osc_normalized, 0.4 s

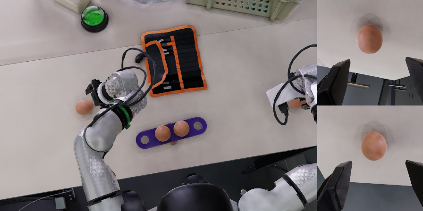R 276 -386 78, 2 -28 -96, 99 11 -2, 66. L 349 187 74, 4 58 -82, -96 -19 -18, 66. Camera 68 50 933, 28 -5 -96, -17 -99 0

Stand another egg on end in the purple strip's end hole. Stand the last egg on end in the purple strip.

[-0.001, 0.004, 0.006, 0.002, 0.002, 0.004, -0.62, -0.002, 0.005, -0.001, -0.015, 0.002, 0.001, -0.64]
